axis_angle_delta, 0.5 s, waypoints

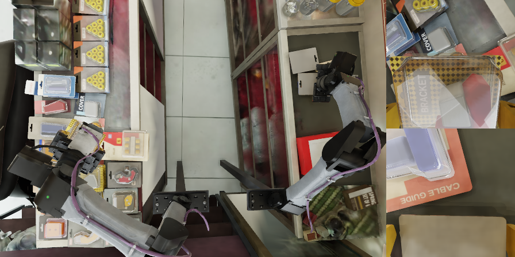R 454 -395 29, 15 -34 -93, -99 2 -17, 92. L 242 464 261, 43 9 -90, -49 -81 -32, 77. Camera 273 188 974, 1 -6 -100, -1 -100 6

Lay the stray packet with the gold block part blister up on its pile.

right position: 0.1 -0.2 -0.8; rotation: 0.12 -0.40 -0.91 0.4; gripper: 9.3
left position: -16.2 3.8 -2.5; rotation: 0.07 -0.01 1.00 21.9; gripper: 5.3
